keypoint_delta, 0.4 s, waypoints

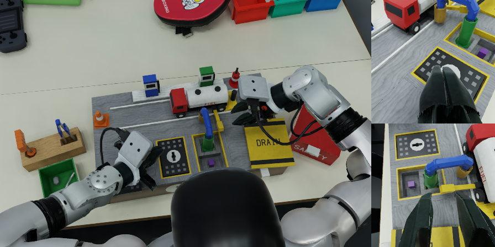R 110 670 374, -71 71 -2, -3 0 100, 24. L -60 714 312, 59 46 66, 75 0 -66, 0. Camera 849, 0 88 47, 100 0 0

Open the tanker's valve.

R500497501501499495500500504 L500500500500500500500500500
